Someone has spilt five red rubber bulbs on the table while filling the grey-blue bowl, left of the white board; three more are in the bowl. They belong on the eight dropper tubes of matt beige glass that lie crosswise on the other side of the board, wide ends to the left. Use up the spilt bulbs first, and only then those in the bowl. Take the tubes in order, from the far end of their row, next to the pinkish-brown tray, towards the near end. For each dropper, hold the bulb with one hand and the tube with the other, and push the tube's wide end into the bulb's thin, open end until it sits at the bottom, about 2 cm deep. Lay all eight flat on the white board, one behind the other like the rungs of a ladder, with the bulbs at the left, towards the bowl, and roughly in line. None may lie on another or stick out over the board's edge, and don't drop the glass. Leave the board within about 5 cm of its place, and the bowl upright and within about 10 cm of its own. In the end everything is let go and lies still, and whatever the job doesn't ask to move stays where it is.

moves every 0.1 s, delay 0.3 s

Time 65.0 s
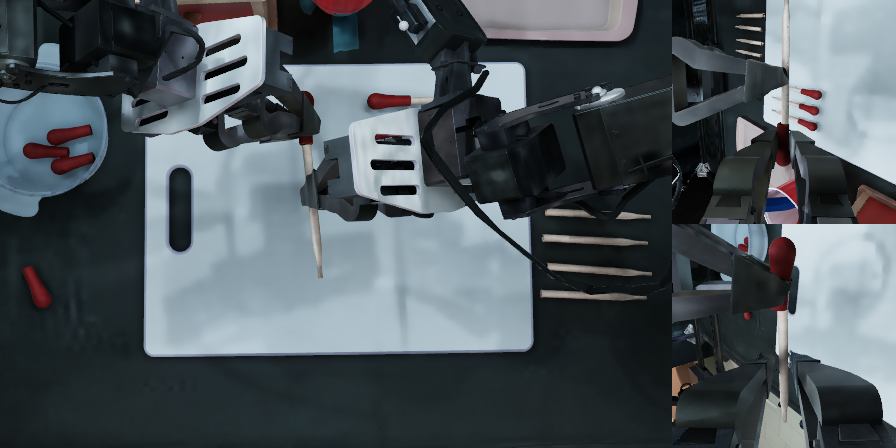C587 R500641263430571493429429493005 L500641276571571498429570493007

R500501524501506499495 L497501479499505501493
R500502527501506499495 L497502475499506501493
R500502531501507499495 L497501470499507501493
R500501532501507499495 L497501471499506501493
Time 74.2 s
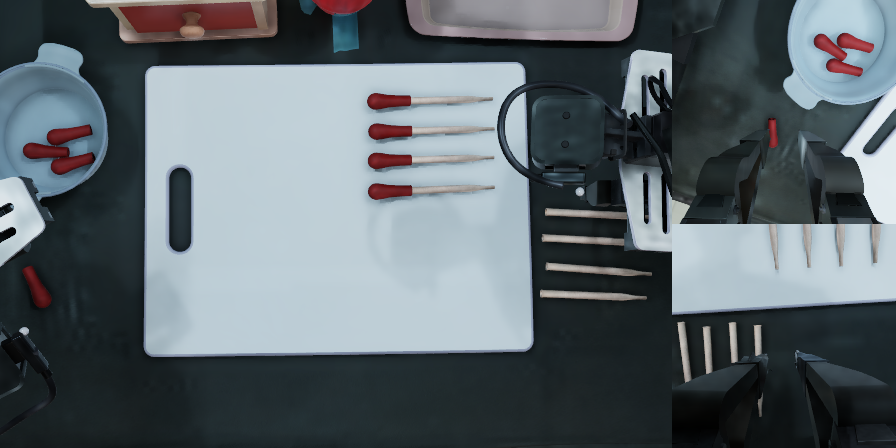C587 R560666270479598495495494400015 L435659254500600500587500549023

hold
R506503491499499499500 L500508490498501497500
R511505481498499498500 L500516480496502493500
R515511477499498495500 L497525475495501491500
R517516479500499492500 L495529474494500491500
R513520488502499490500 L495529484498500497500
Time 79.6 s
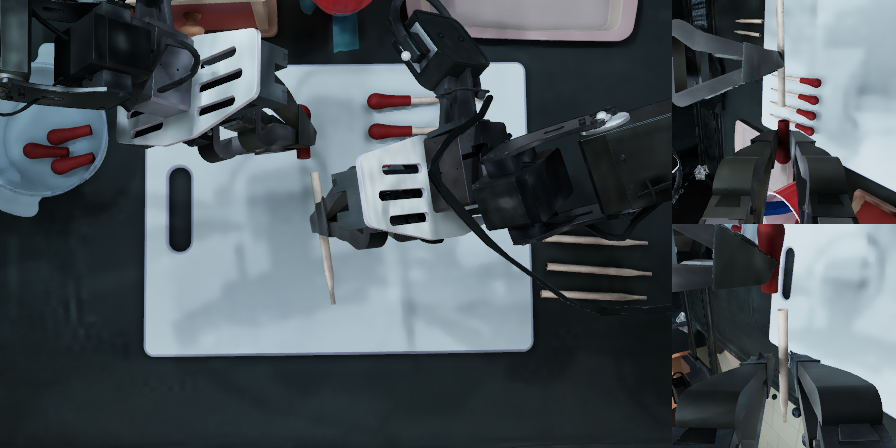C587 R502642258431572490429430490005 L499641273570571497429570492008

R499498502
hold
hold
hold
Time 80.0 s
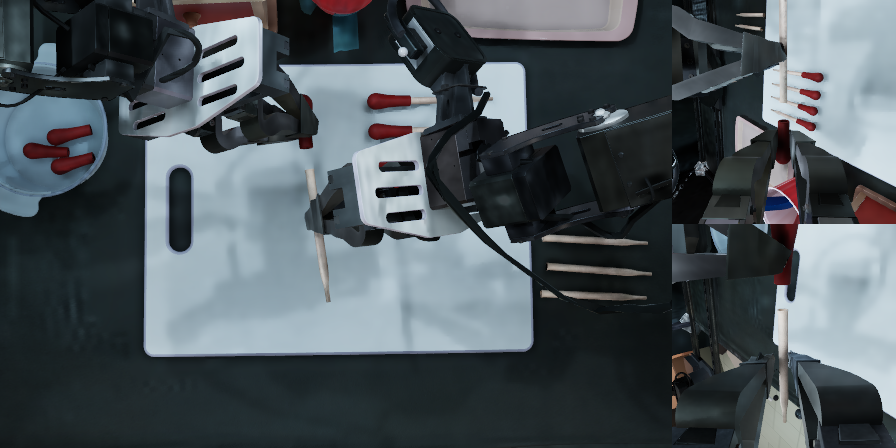C587 R501641258430571491430430490005 L499641275571571499429570492008

hold
R500500502
R500501503500501500495
R500501508500502500495
R499501512500503499495
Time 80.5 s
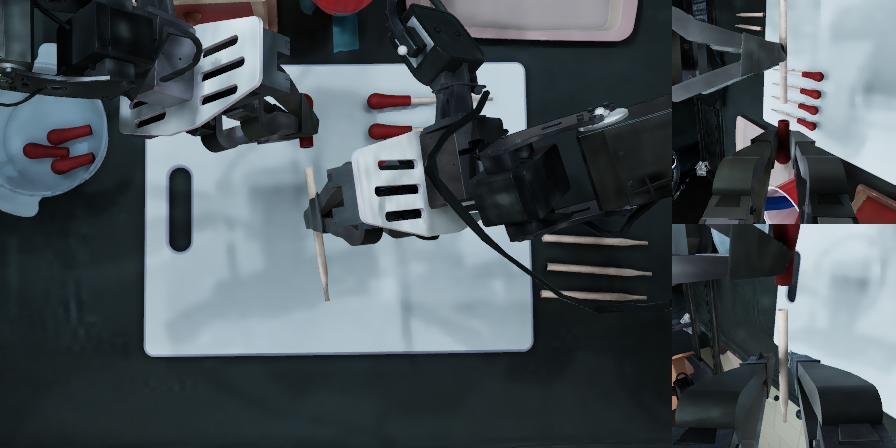C587 R501641259430571491430430490005 L499641275571571499429570492008

R499502515500504499495
R500501515500504499495
R500502515500504499495 L499500496500501500493
R500503518500505499495 L499501492500502501493
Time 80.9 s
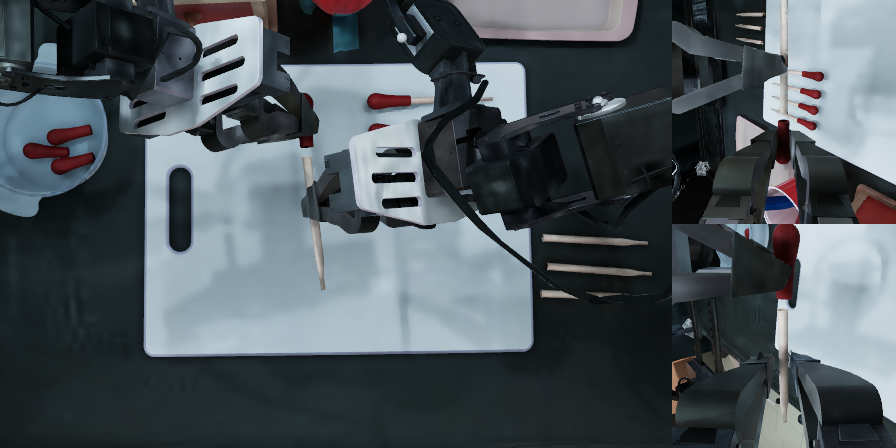C587 R500641261430571492430430491005 L499641275571571499429570492008

R501502520500505498495 L499500485500503500493
R501503524500506498495 L498500480500505500493
R500502524500506499495 L498500476500506500493
R501503520501505499495 L498500476499505500493
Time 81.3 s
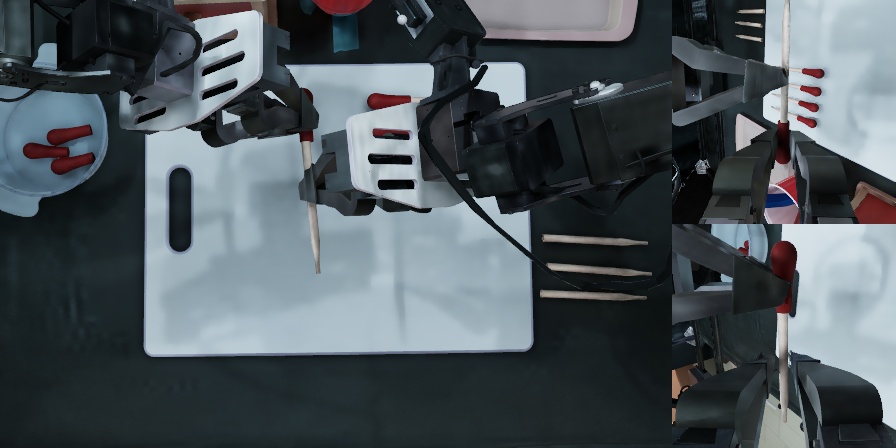C587 R500641265430571494429430494005 L499641276571571499429570493008

R501503521501505499495 L498500476499505500493
R502503522501505498495 L498501479499504501493
R502504516500504498495 L498500482499504501493
R502503509500502499495 L499500485499503500493
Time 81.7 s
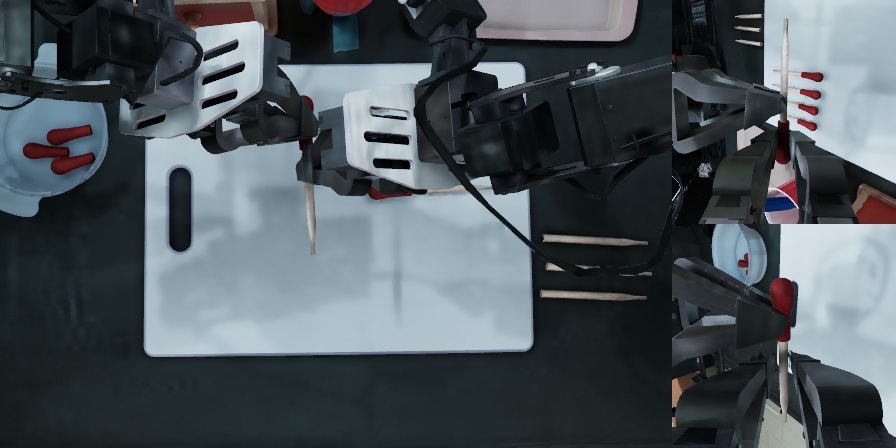C587 R499641267430571496429430495005 L499641275571571499429570494008

R501502504500501500495 L499501491498501500493
R500500498500499501495 L500500499499499500493
L500501498
R501502499 L499501497
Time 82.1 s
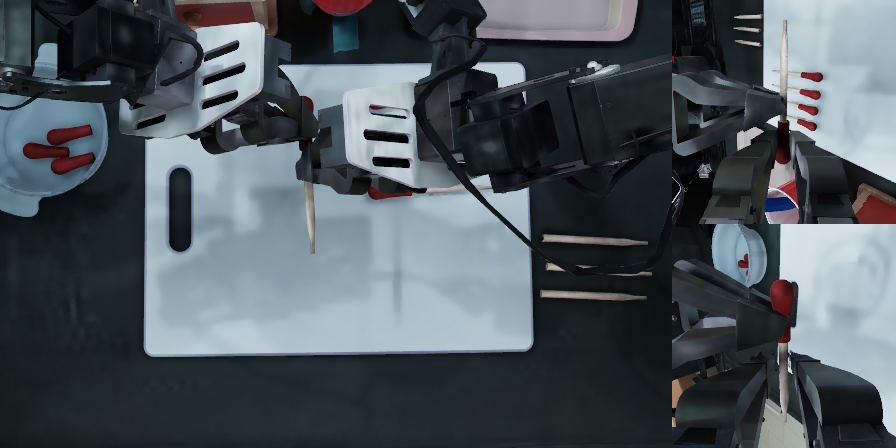C587 R499641267430571496429430496005 L499641275570571498429570495008

L500500497
R502502500 L500500497
R501501500 L500500496
R502501499 L499500496
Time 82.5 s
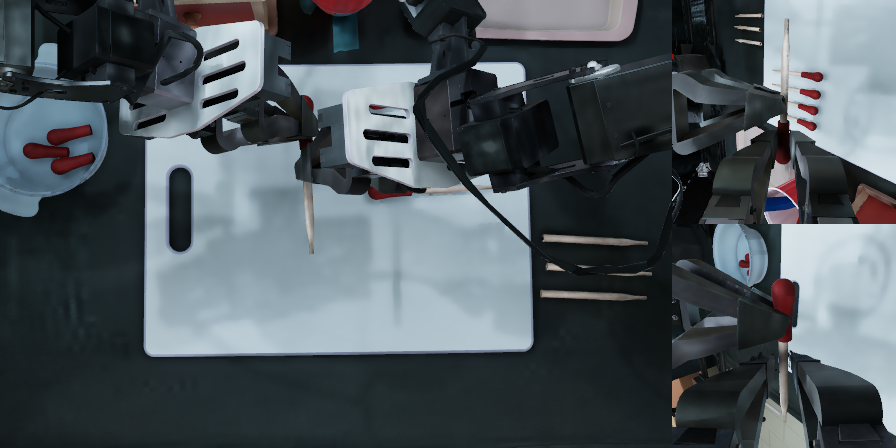C587 R499641267430571496429430496005 L499641275570571499429570494008

R502501499 L499501496
R502501500 L500500497
L500500497
L500500497
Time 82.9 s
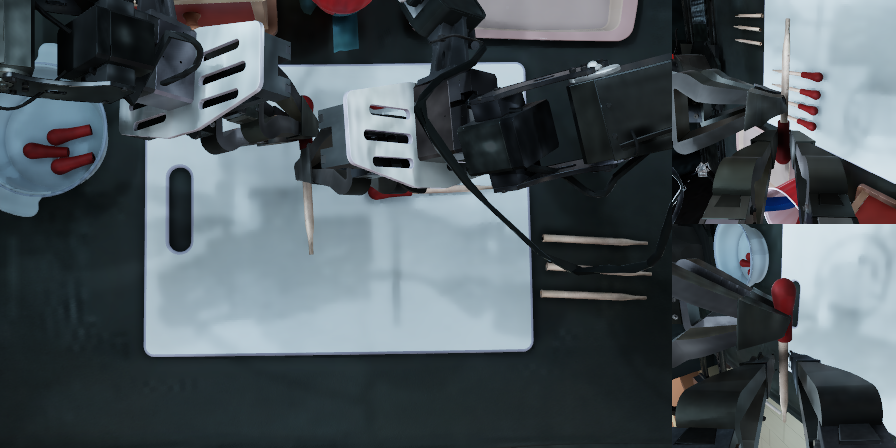C587 R499641267430571495429429496005 L499641275570571499429570493008

L500500497
hold
L500500498
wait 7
R499500499 L499500499500500500517
R500500498 L499500499500500500517
R509509498505496496495 L493495500500500499513
R518517498509491493495 L488489504500499498500
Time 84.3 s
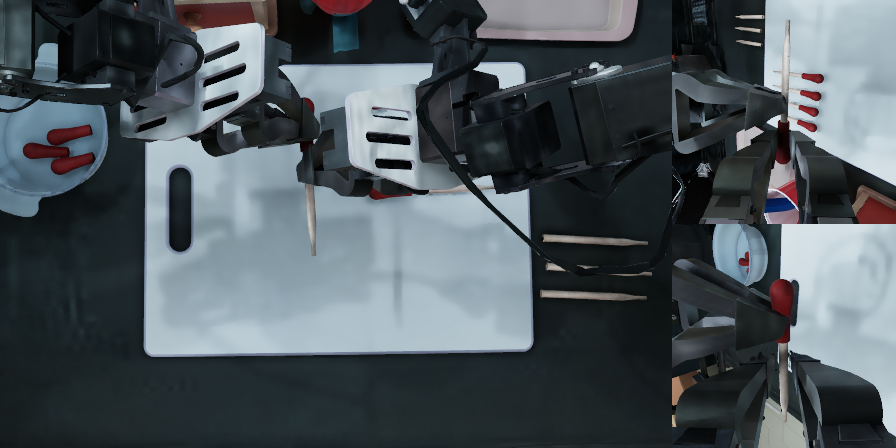C587 R499641267430571495429430495005 L499641274571571499429570493009

R528523494519477488495 L477482505503503497496
R533526491526467484495 L468480507507506498495
R534525486527460482495 L458486510514511501500
R532523484525457482495 L451494513518515504500
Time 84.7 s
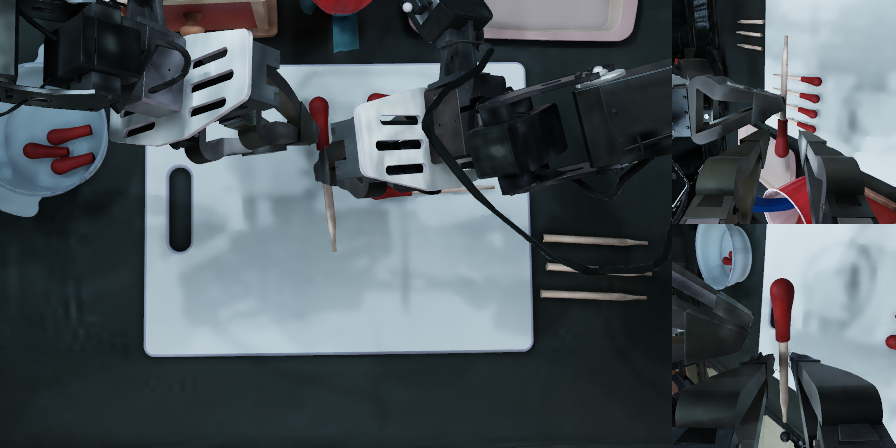C587 R505647268437577497425438477005 L496638273572570497430572496023

R530524483522455481495 L447501514521519506500
R529527484519454480495 L446507516523520508500
R525529484515456480495 L446511517523522510500
R520530485512458480495 L446514518523523511500
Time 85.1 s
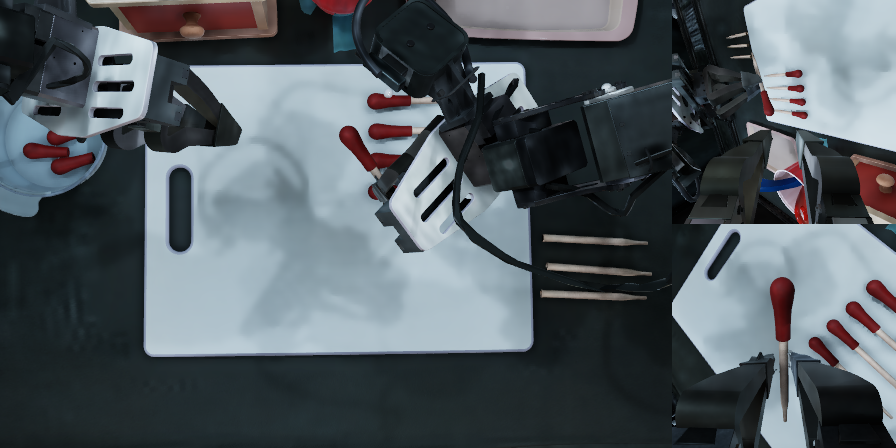C587 R516654266454589498439466428005 L482634273570572497430569521020

R513528487508467483495 L447517518522524513500
R507526489504475485495 L447519517522524514500
R502521492502486490495 L448522517520524515500
R498517493501494493495 L449524517518524516500
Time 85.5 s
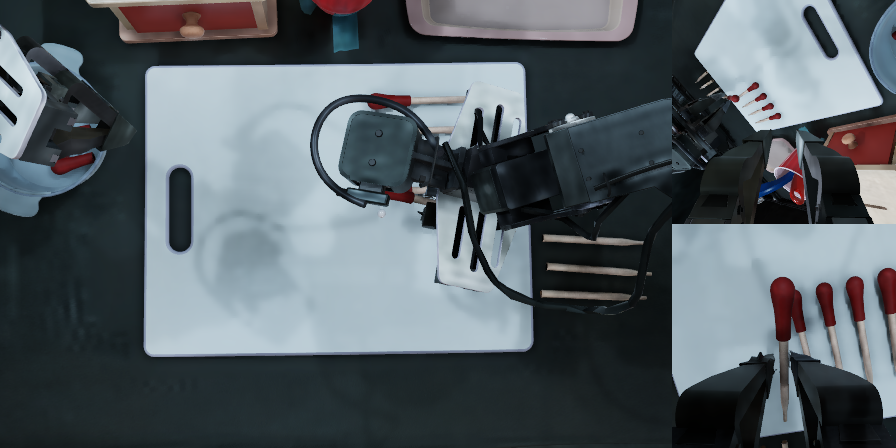C587 R527666264481598499490497401005 L461637276559581498439546564020

R497514494500498496495 L452530517514521518500
R496512494500499497495 L454533517512519521500
R496509494 L472535514507513524500
R496507494 L488535512503509526500
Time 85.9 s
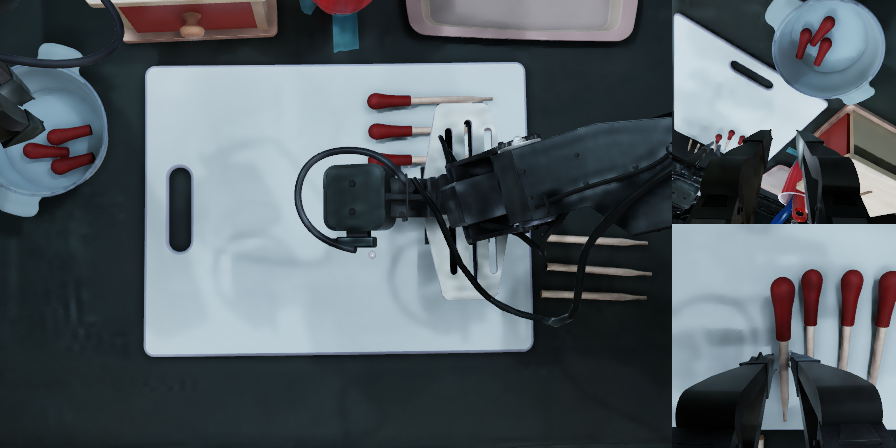C587 R529672263491600500502500400005 L445643278545589500457522588020

R496506494499500499495 L502529509501503521500
R496505494 L511520508500499515500
R495503495 L509510507500498508500
R495501495 L505503506500498503500
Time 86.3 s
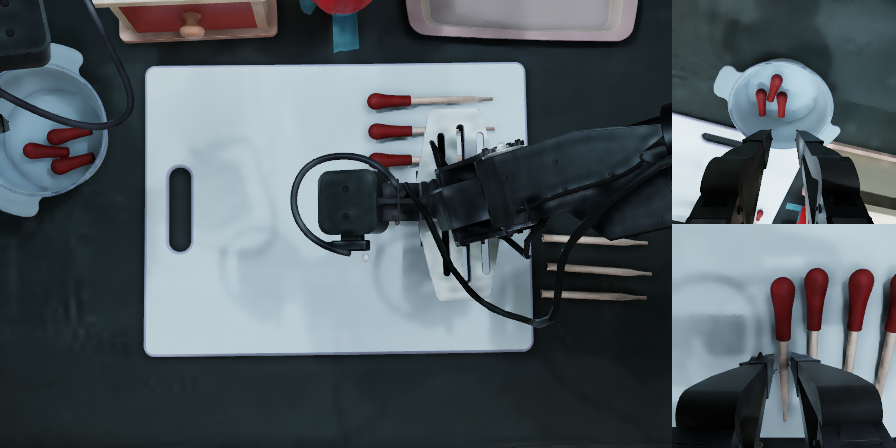C587 R529675263494600500502500400005 L436656281516599500472505596020

R495500495 L502501506
R496500496 L502500506500497500500
R496500496 L501500506500497501500
R497500496 L502500506
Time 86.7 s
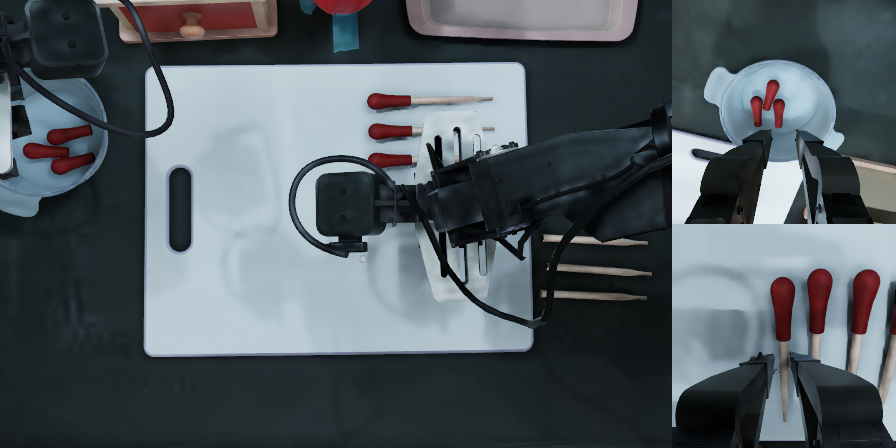C587 R529676263495600500502500400005 L438659281509600499473503596020

R497501497 L501499504
R499500497 L501500502
R500500498
hold
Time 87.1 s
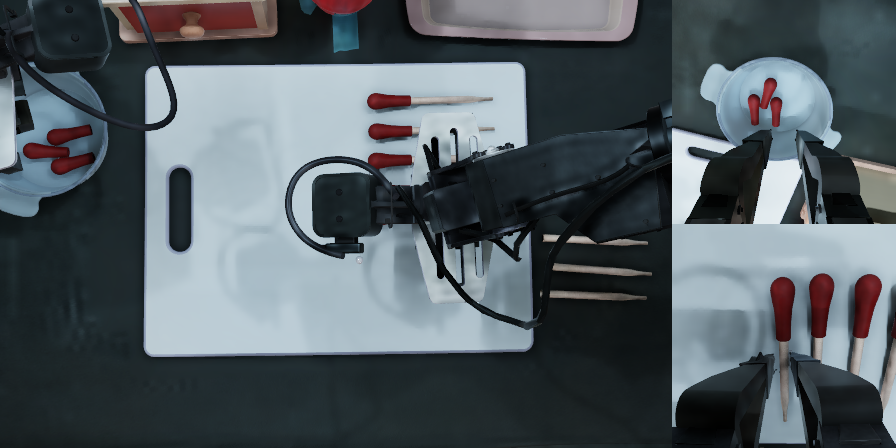C587 R528676262495600500502500400005 L439659282509600499471503596020

hold
hold
R501500500501500500514
R500500500500500500512
R500488500500500503508
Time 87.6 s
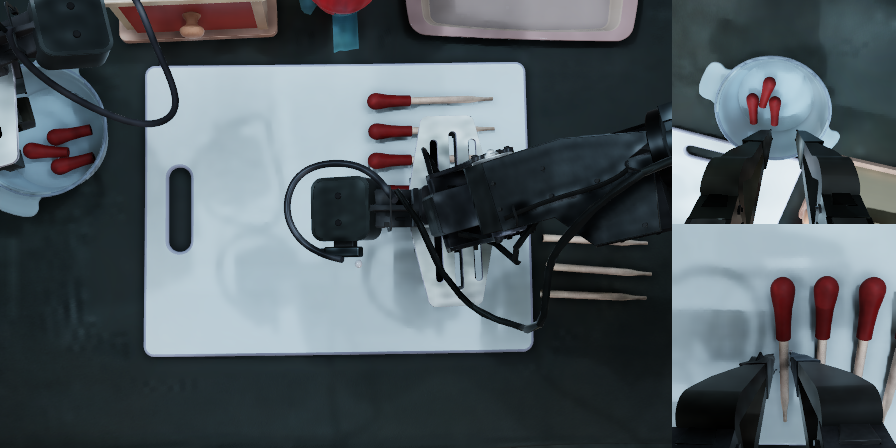C587 R528676261495600499502500400005 L439659283509600499471503596020

R500476501499501506500
R518464503498502510500
R536459505498504511500
R553466507498505511500
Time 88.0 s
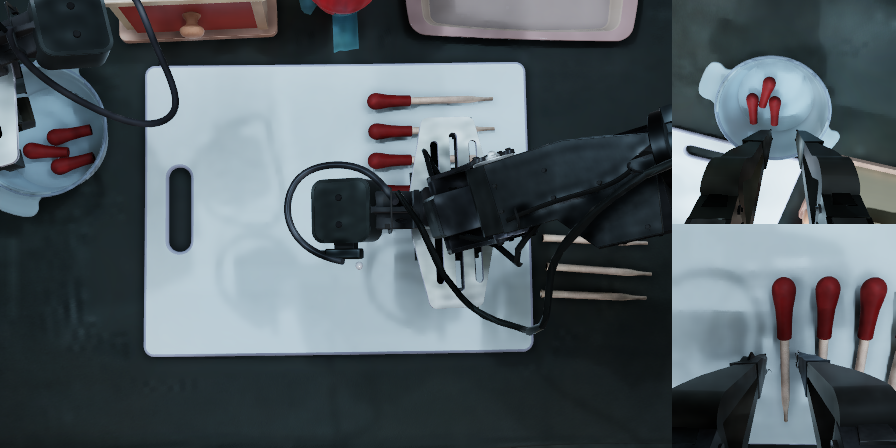C587 R527674261493600499502499400016 L439659283509600500471503596020

R562474508498504510500
R568485509497504511500
R570491509496503512500
R560507505497501507500
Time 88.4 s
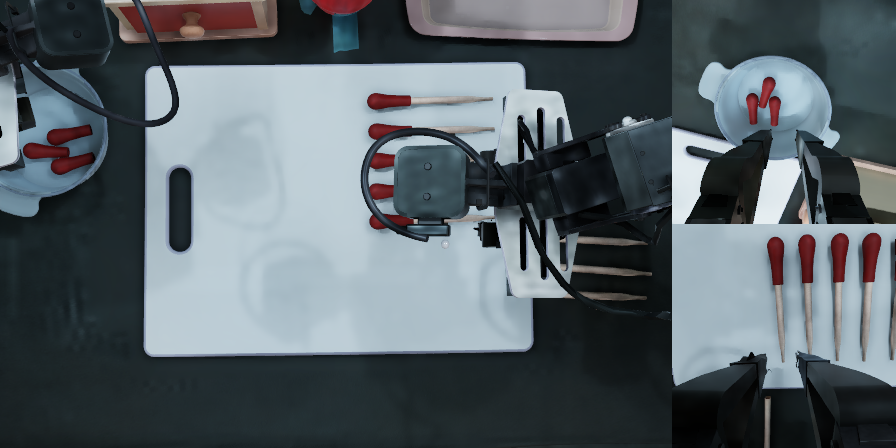C587 R540661263480598497498496400016 L439659283509600500471503596020

R549521503499499501500
R523527500503499492500
R501527498505500486500
R495519499504501489500
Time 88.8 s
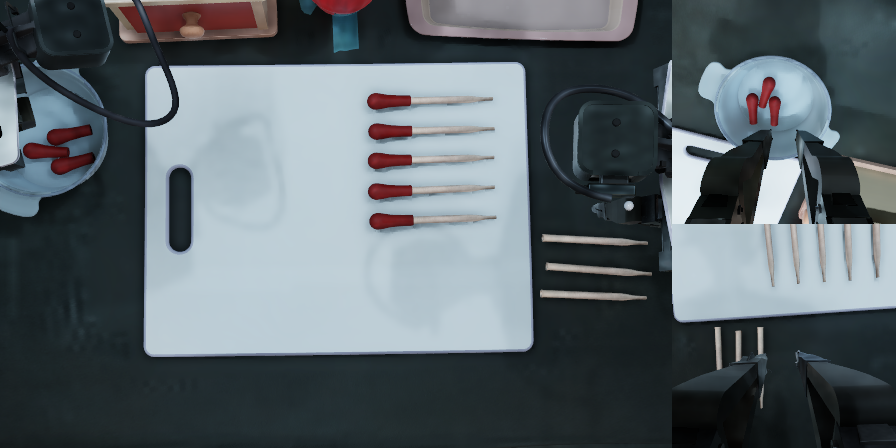C587 R561658266468594493495491401016 L439659283509600500471503596020

R495508499502501495500
R498503500
R498502500
R499502501
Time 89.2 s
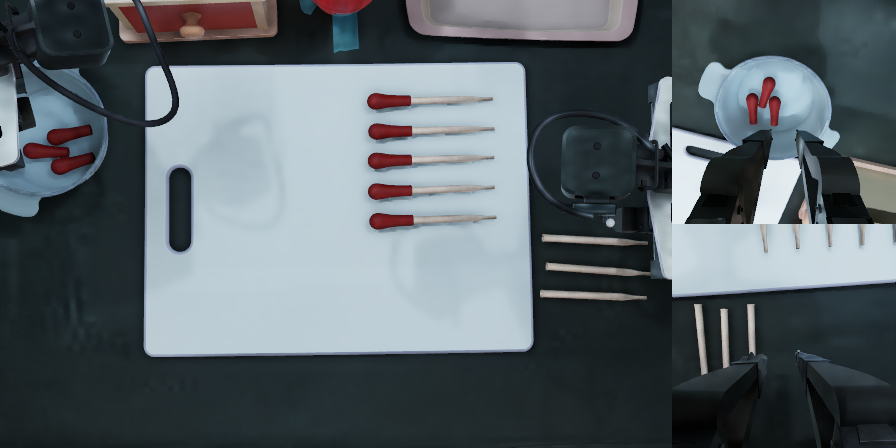C587 R564666265478598496495495400016 L439659283509600500471503596020

R499501501
hold
hold
hold
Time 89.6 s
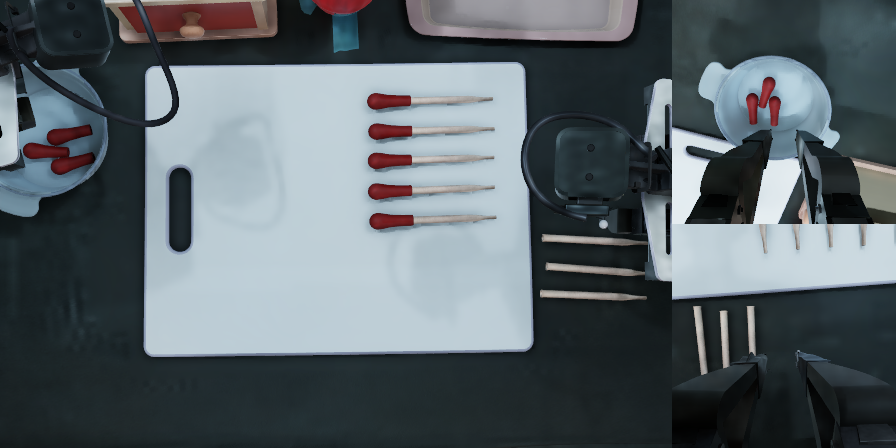C587 R564666265479598497494495400016 L439659283509600500471503596020

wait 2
R500503491499499499500 L502490489500505491500
R500504482497498497500 L505480477501510482500
R501508475496498496500 L506484472500511476500
R501510474496499495500 L507494473499510475500
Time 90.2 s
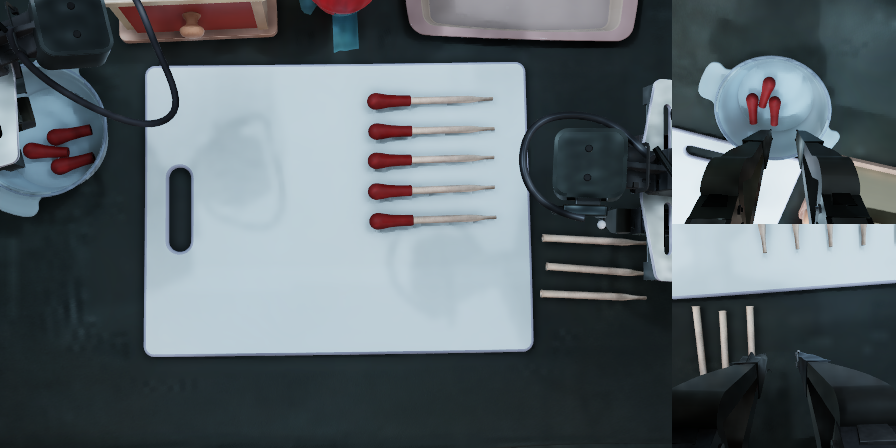C587 R564666265480598497494496400016 L439658283510599500471503596020

R500513482499500493500 L505519497499498488500
R500516491501500492500 L502540518499489502500
R501515497502500493500 L499547520500490513500
R501514499502500494500 L498544511500494517500
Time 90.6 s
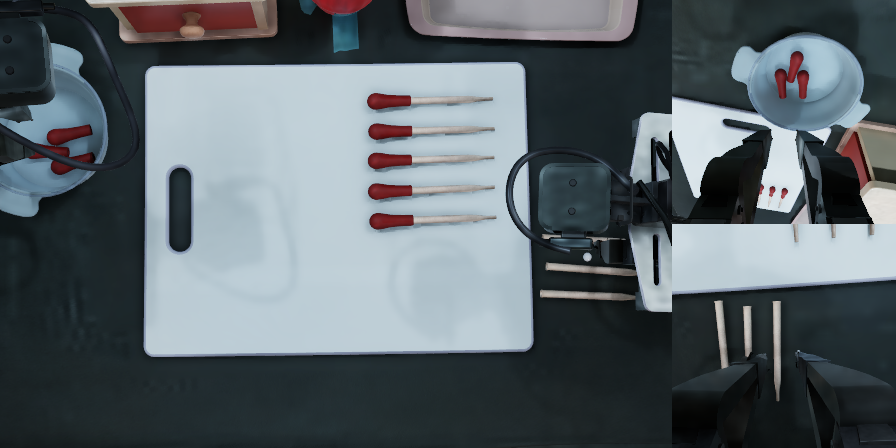C587 R564669258486599494495493400016 L443654275536593498481509598020

R501511499502499495500 L498534501500499516500
R501509499502499496500 L502525499500501512500
R501507499502499497500 L502518499500501508500
R501506499 L502514499500501506500
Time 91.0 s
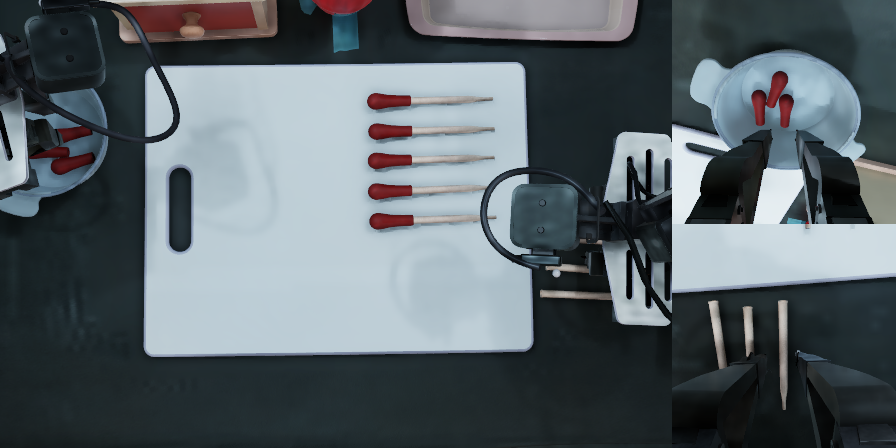C587 R564675257494600497494497400016 L442669280523597501470506595020

R502505499501500498500 L502509499500501504500
R501504499 L502507498500501503500
R501503499500499499500 L501505499500501503500
R501503499 L501504498
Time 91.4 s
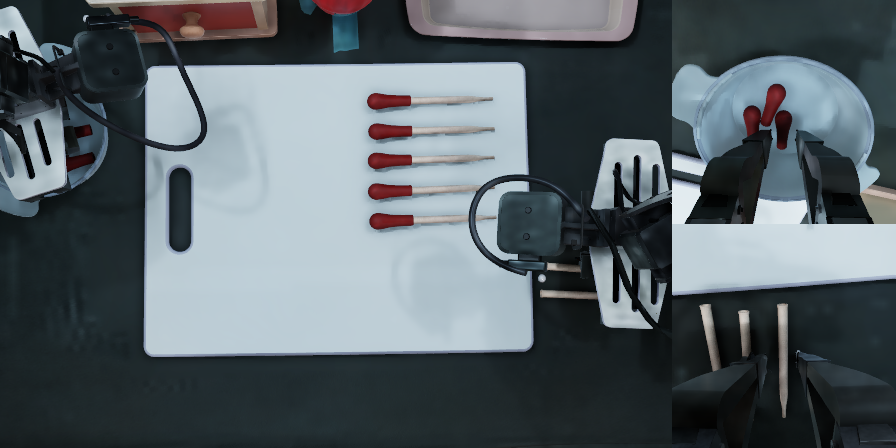C587 R564677257498600499494499400016 L443675281512599500469504595020

R500501499500499499490 L499503498500501502489
R500500499500499500490 L499502498500501501489
L498501498500501501495
L499501498
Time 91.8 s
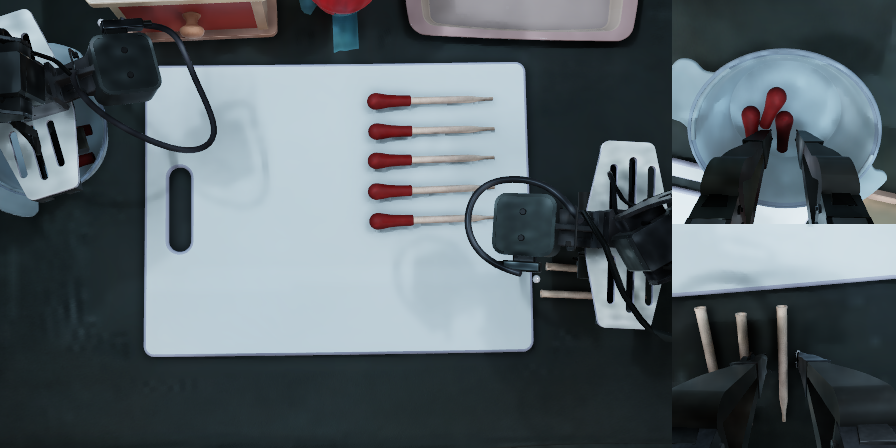C587 R564679257499600500493500400013 L444677281509600500469503595017

hold
hold
R501499500500499500507 L499500498
R501499500 L499500498
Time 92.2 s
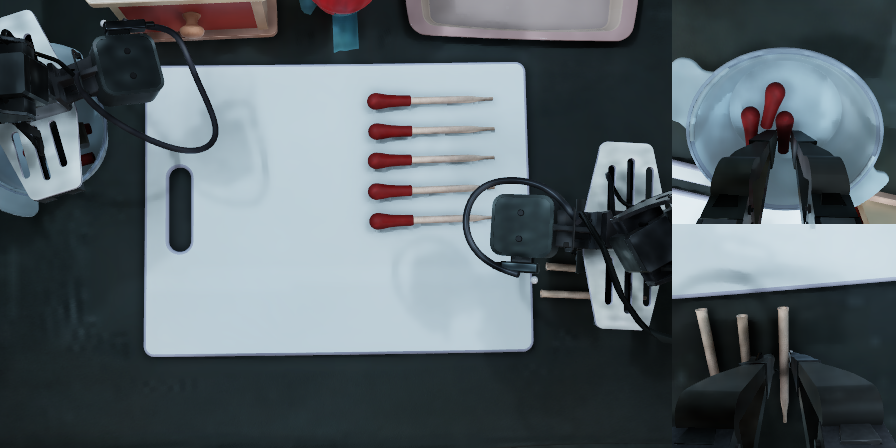C587 R564679257500600500493500400006 L444677281509600500469503595010

L499500499
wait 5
R500489500498501505490 L498487500500500493490
R500478500495502510494 L497473500500500487490
R486465497491511518495 L502454500502507476492
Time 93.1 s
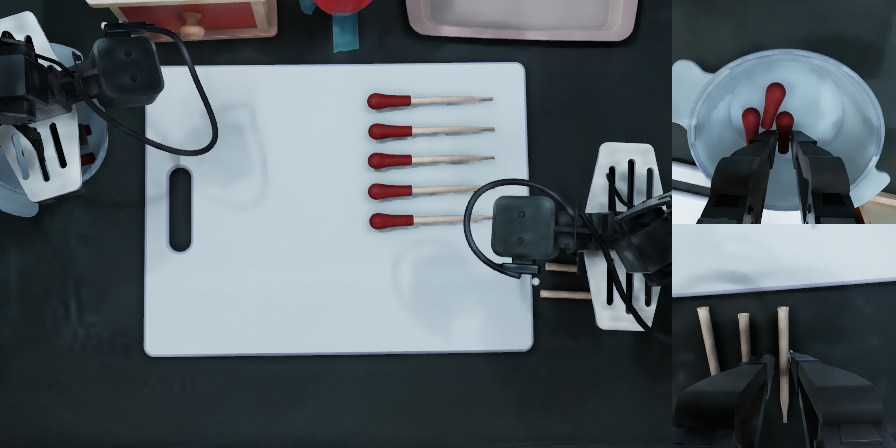C587 R564678257499600500494500400006 L444677280508600500470502595010

R473458497489520522495 L504442500504514468492
R458457496486528523495 L518442498509528468492
R449459496484533521495 L530447496515537471492
R439461497482536518495 L540457494521542477493
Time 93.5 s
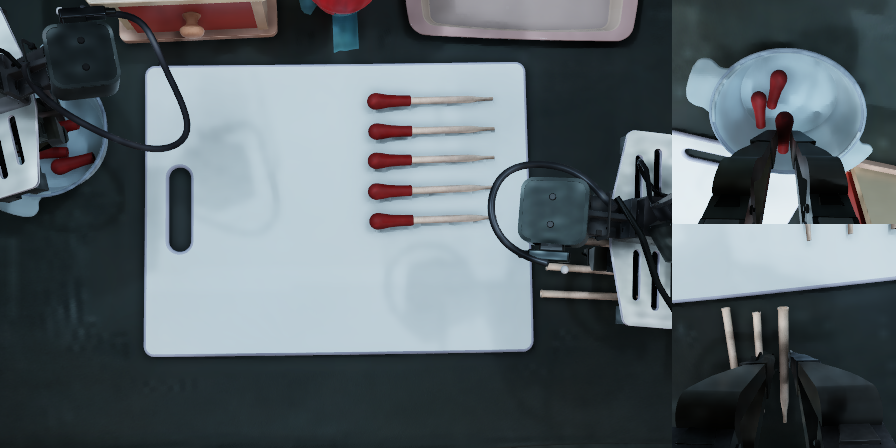C587 R562669255485599493487491401005 L444666280528596501476506597008

R434462497481537516495 L547461494524543480493
R432466498479537514495 L554468493527542483493
R431469499478535514495 L557473493529541484493
R429472502478533512495 L562482492531540486493
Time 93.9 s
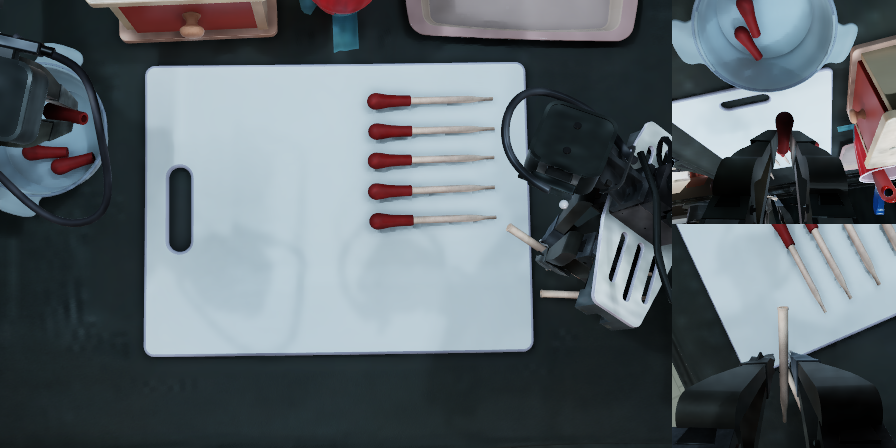C587 R546656253458590485454465419005 L454649279557582497526486596008

R429474505479530511495 L565487493532539487493
R433478513482526510495 L568493494531535489493
R439483520485523509495 L570496495529531489493
R453490523491516506495 L558497497518519492493
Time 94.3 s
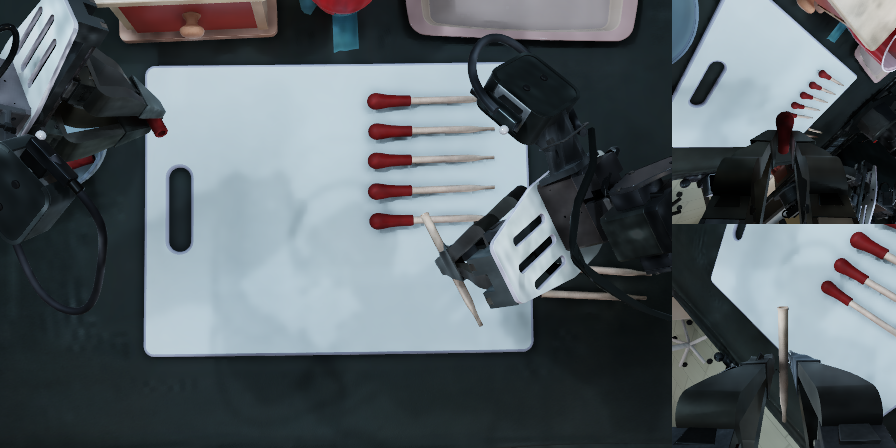C587 R523646251440579484432440459005 L473642276566574492565447554008

R464494523497510504495 L547496499508509494493
R478496515500505502495 L527494500502502497493
R487496509 L514494501
R492496503 L507494502
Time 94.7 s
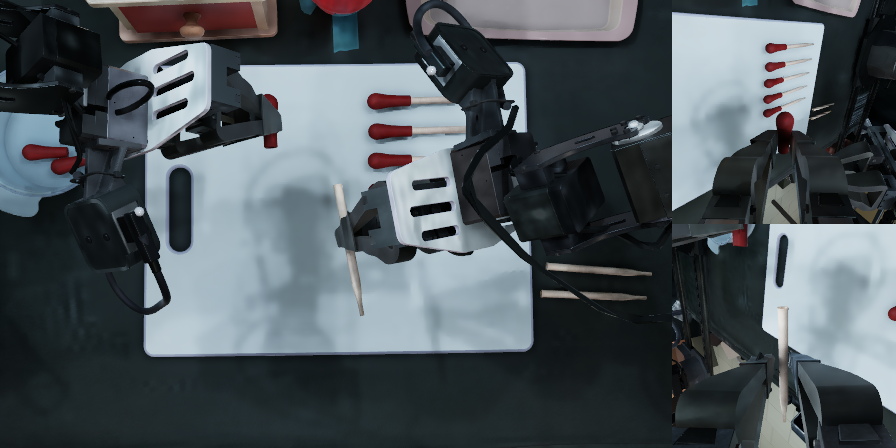C587 R505642256431572488429431488005 L494643275569571491572431508008

R494496504 L505494501
R494496503 L505494502
R494496503 L504494502
R496498503 L503495502
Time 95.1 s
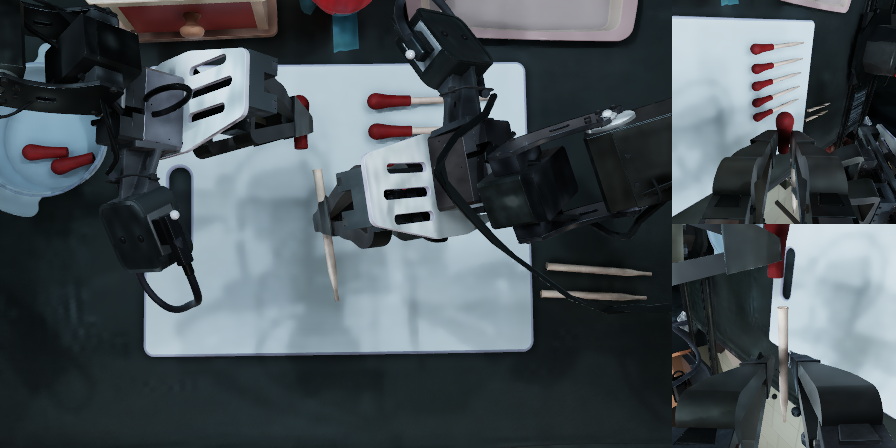C587 R502642258431572490429430489005 L498643275570571491572430506008

R498499502 L502497501
R498499501 L502497501
hold
hold
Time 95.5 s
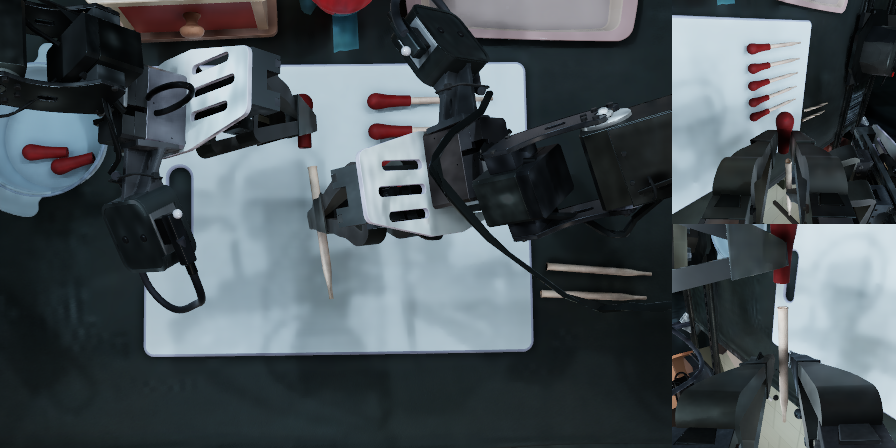C587 R501641259430571491430430490005 L499642275570570491571430507008

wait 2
R500500501
R500501503
R499500507500502500495
R499500510
